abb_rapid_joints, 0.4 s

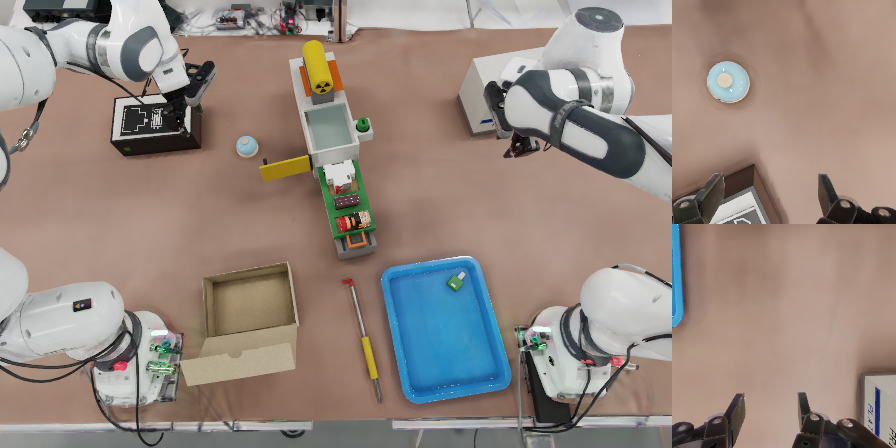R joints -24 -24 43 -142 20 123 -94, 408 -369 252, 0 0 -100, 98 18 0, 44. L joints 14 15 -28 -116 5 123 90, 534 403 171, -16 -2 -99, -95 28 15, 75. Camera -86 18 1053, 35 1 -94, -1 -100 -1
T_ROB_R: MoveAbsJ [-24.5,-23.6,42.8,-142.0,19.9,122.9,-93.9], vmax, fine, tool0;
T_ROB_R: g_MoveTo 44.3;
T_ROB_L: MoveAbsJ [13.6,15.4,-27.9,-116.2,5.4,122.6,89.7], vmax, fine, tool0;
T_ROB_L: g_MoveTo 74.6;

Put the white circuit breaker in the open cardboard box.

T_ROB_R: g_MoveTo 43.6;
T_ROB_L: MoveAbsJ [6.7,14.6,-37.6,-114.9,2.5,120.4,101.4], vmax, fine, tool0;
T_ROB_L: g_MoveTo 80.6;
